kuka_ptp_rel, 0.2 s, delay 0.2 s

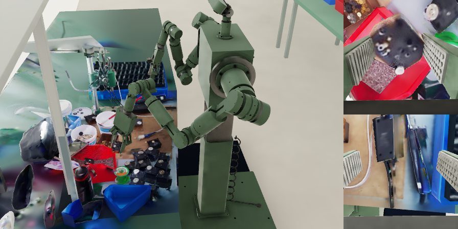R joints 123 -85 72 134 16 -146 -150, 372 -438 202, 31 -1 -95, -1 -100 1, 85. L joints -118 -116 137 -81 6 106 84, 558 93 135, 28 -6 -96, -69 68 -25, 53. Torso joints 218. Base. Head 0 55. Camera 439 1522 1288, -8 -82 -56, -99 10 0

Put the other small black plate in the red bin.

L: PTP_REL {A1 -1.84, A2 -0.85, A3 -5.42, A4 4.09, A5 2.26, A6 -3.17, A7 -8.60}
L: GRIP(42.8)
